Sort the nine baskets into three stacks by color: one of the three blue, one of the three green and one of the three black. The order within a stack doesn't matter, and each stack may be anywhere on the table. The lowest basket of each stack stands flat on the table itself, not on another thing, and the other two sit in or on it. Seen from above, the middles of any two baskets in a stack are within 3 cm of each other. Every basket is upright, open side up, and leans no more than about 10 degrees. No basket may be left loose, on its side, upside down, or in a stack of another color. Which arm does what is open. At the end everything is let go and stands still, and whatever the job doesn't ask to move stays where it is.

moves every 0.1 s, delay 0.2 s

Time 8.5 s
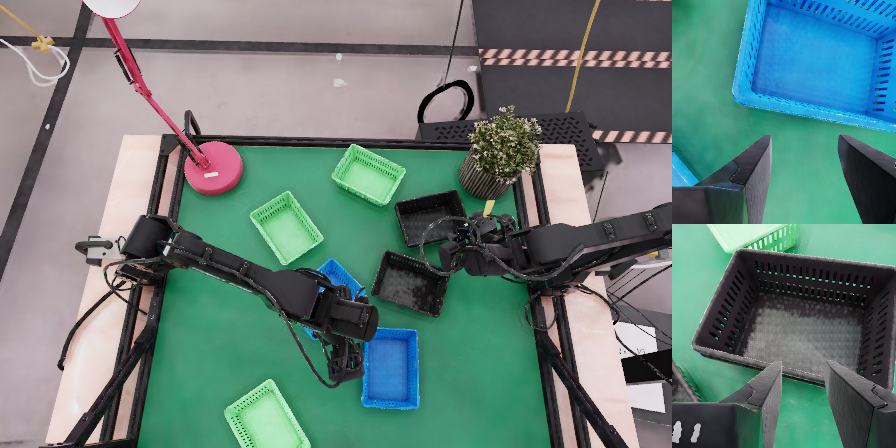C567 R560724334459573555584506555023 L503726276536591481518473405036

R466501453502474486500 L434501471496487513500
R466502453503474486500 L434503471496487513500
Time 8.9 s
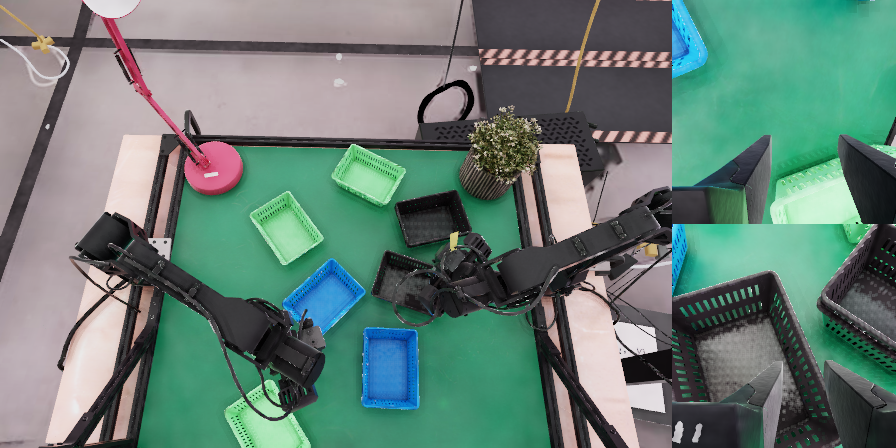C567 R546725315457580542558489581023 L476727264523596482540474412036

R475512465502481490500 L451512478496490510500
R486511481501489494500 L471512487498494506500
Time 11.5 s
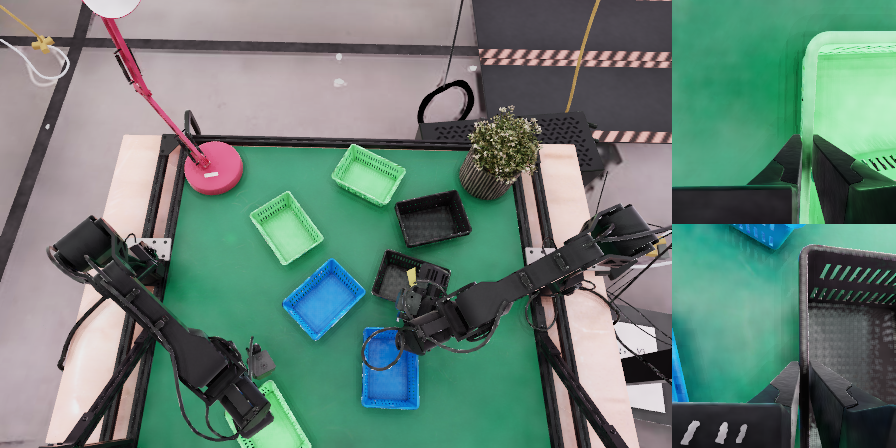C567 R535738302459585533533481592005 L455738256512598482555478419005

R501462503500498501495 L502452536
R503462507500496500495 L501463551
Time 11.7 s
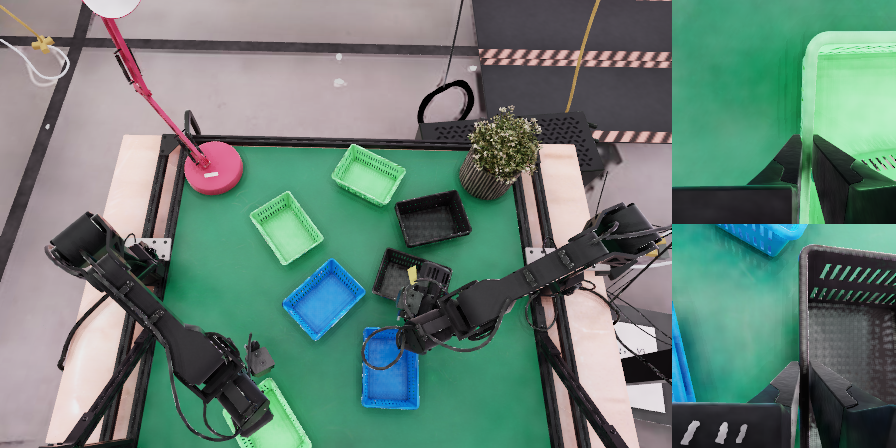C567 R535732302459585533534481592005 L455729259512598482555478420005

R507464514500494500495 L502477561
R511467518500491500495 L501486564500500499496
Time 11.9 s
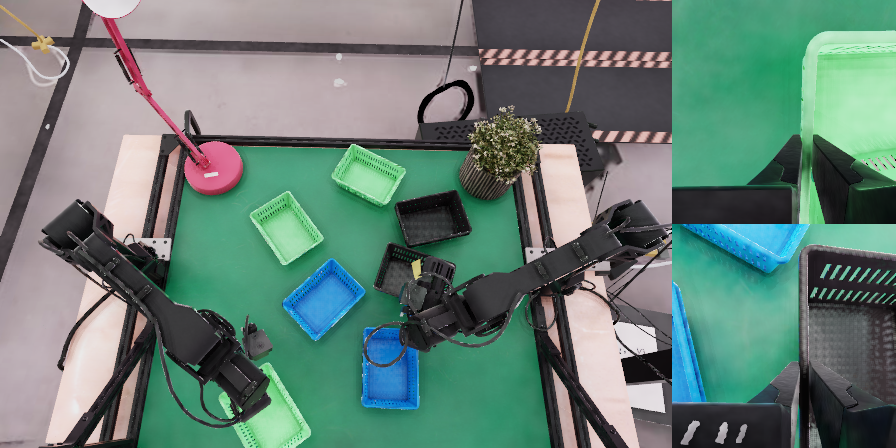C567 R536723304458585531531481593005 L456720272512597481555477420005

R514476525501489500495 L501494567
R517482529501487500495 L501497566
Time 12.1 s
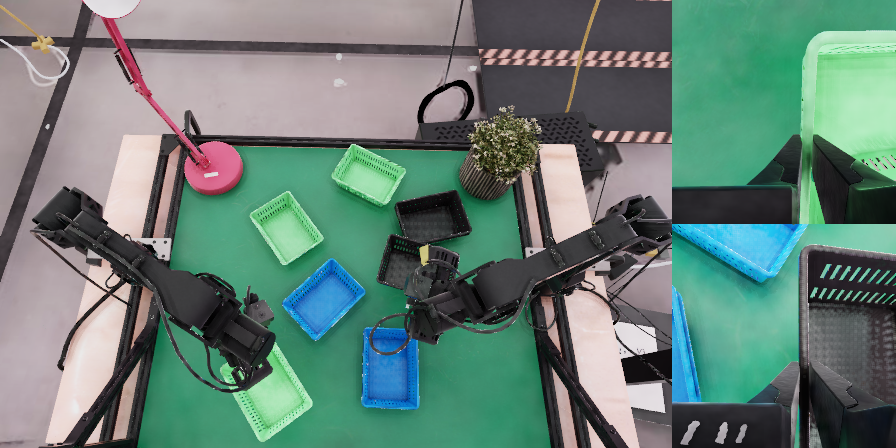C567 R538718307456585529527481594005 L457718281512597481556477420005

R518490532501486500495 L501499566501500499496
R519495533500485500495 L501499566
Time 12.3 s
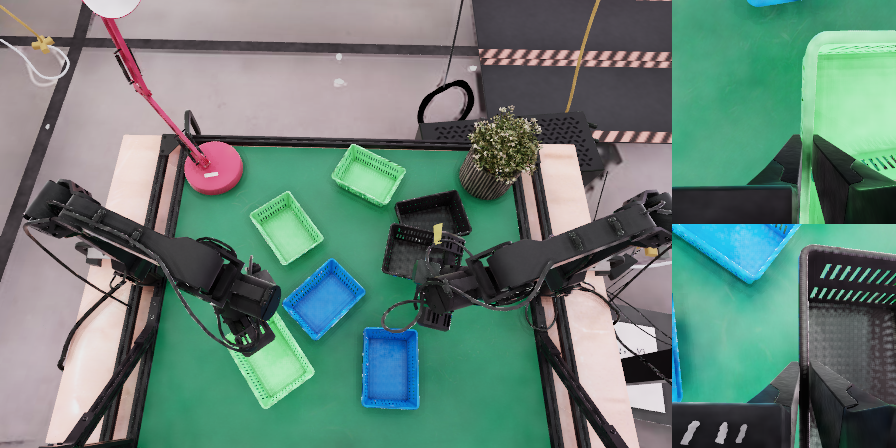C567 R541714313454585526518481596005 L457717295513597481556477420005

R519497534501485501495 L502499567
R519499533501485501495 L501499567
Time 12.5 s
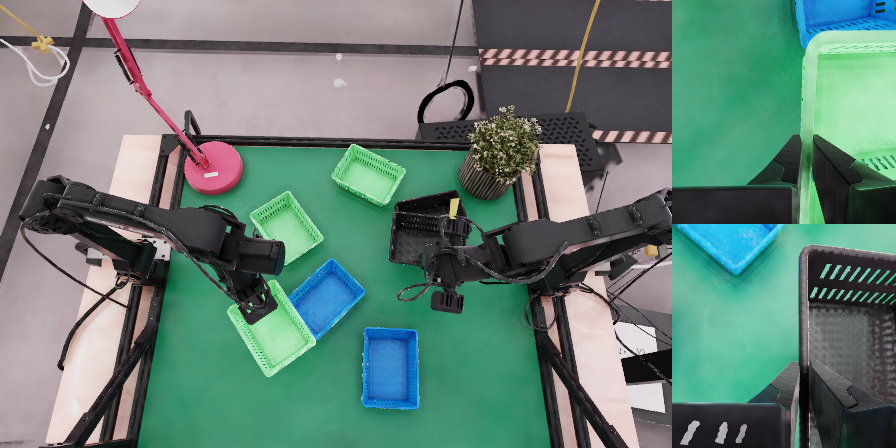C567 R545713320452585521509481598005 L458717308513597482556478420005

R519503533501485500495 L502499567
R519504533501485500495 L501499567
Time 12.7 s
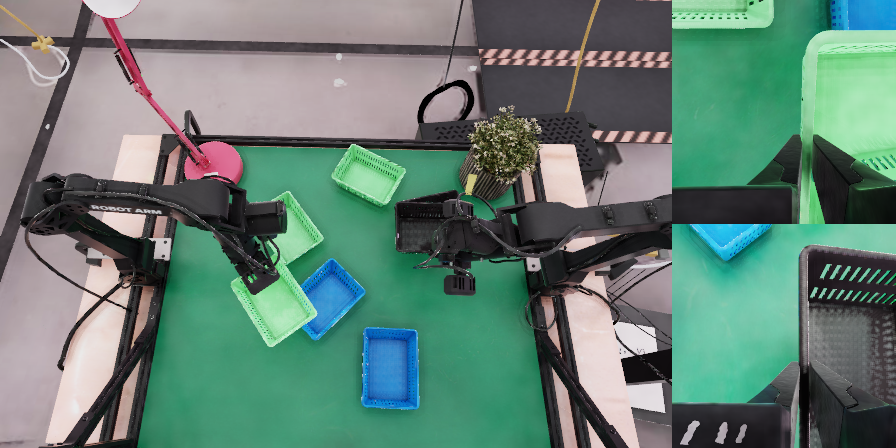C567 R549712327450585516499480598005 L458717322513597481556477420005

R516508528500487500495 L502501567501500500496
R513511523500489501495 L501503567
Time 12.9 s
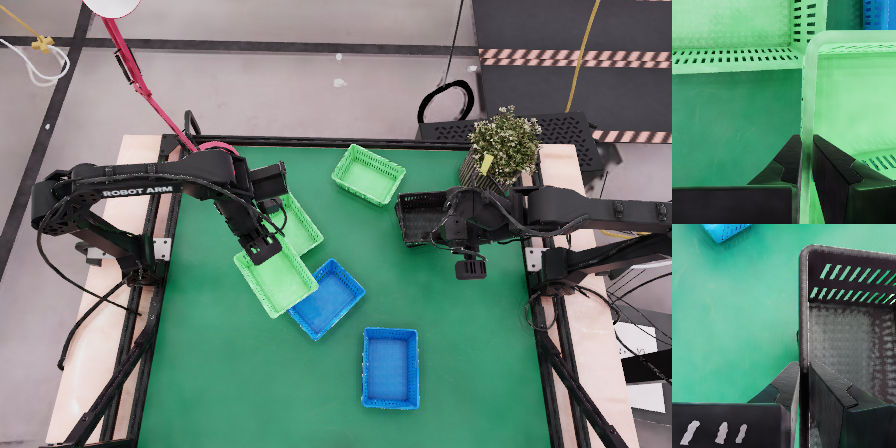C567 R554714335449585510486481597006 L459718339513597481556477420005

R508510512500494500495 L502506558
R503507504 L501509550
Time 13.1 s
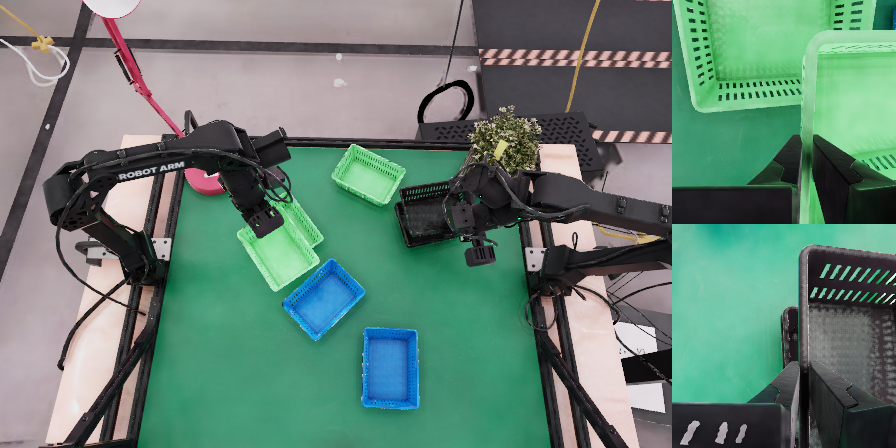C567 R556716338448585506482482597006 L459718349513597481556477420005

R500502500 L501510528
L501508512
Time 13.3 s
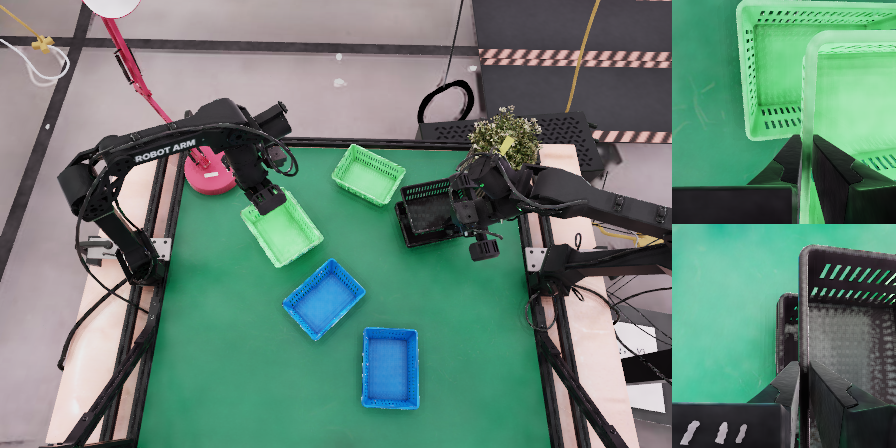C567 R557717339448585505479481596006 L459720359513597481556477420005

L501503502
hold
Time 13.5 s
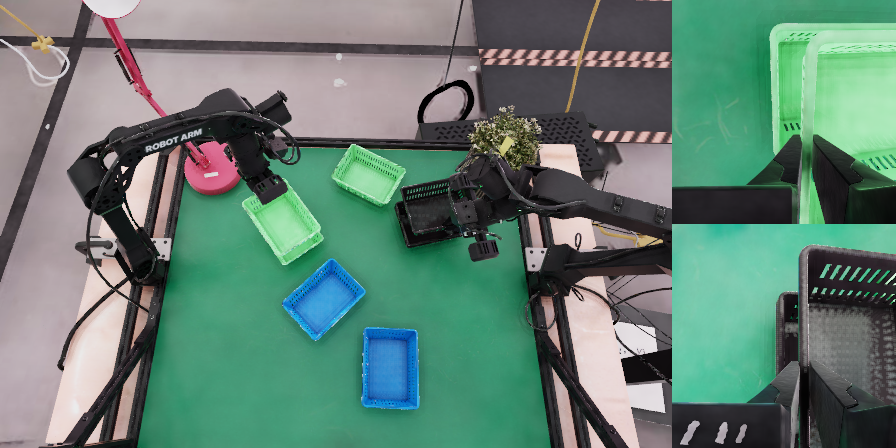C567 R557717339448585505479481596006 L459722362513597481556477420005

hold
hold
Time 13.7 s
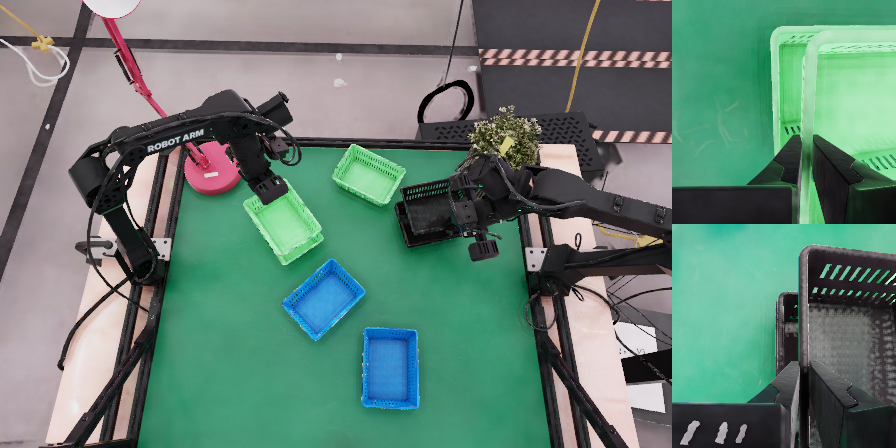C567 R557717339448585505479481596006 L459723362513597481556477420005

R499506499 L501505502
R499512498 L502512503
R500522498 L501521503
